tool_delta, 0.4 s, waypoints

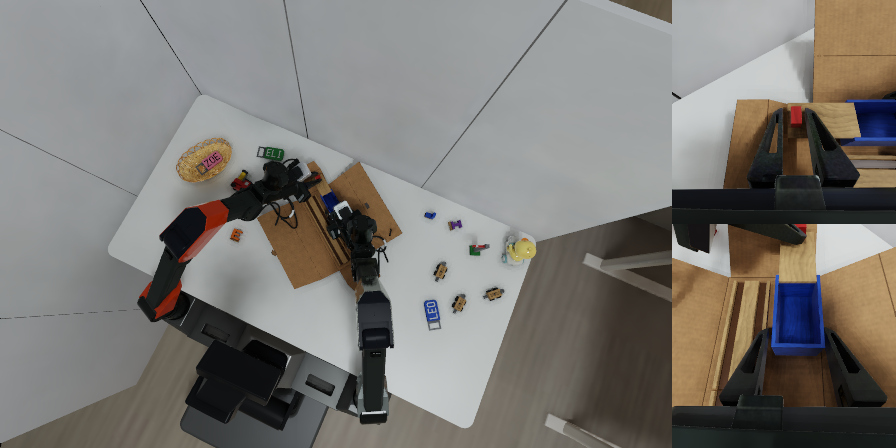R -4 1081 272, -44 49 75, 87 1 50, 49. L -60 1059 367, 74 51 43, 49 2 -87, 20. Camera 1103, 0 98 20, 100 0 0

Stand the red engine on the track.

R519504463499501500499 L506483431507488491504
